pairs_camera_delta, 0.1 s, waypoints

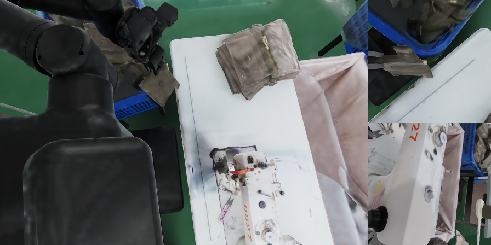R 140 462 543, 77 -19 61, 38 91 -18, 107. L -100 -175 666, 1 20 98, 84 53 -12, 9. Camera 834, 0 -18 -98

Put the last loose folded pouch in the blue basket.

L: position x=-88 y=-82 z=+22 rotation rx=+1.0 ry=-3.0 rz=-11.9 grip=-9
